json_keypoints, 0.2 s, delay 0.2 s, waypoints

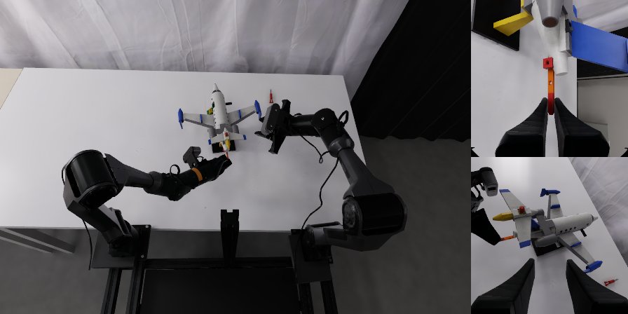R 303 -117 242, 40 66 -63, 92 -25 31, 38. L 237 -9 122, 60 -66 -45, 8 -50 86, 8. Camera -191 -29 918, 49 -1 -87, 2 -100 2
{"right": {"points": [255.0, -197.0, 317.7, 276.3, -109.9, 232.8, 329.6, -124.7, 251.0]}, "left": {"points": [164.6, 70.6, 175.1, 238.0, -15.9, 133.6, 235.7, -2.0, 109.9]}}

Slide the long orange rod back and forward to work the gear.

{"right": {"points": [254.5, -196.9, 317.8, 275.7, -109.6, 232.8, 330.0, -124.9, 251.4]}, "left": {"points": [179.9, 72.1, 175.3, 252.3, -13.0, 130.2, 250.6, -2.9, 113.0]}}
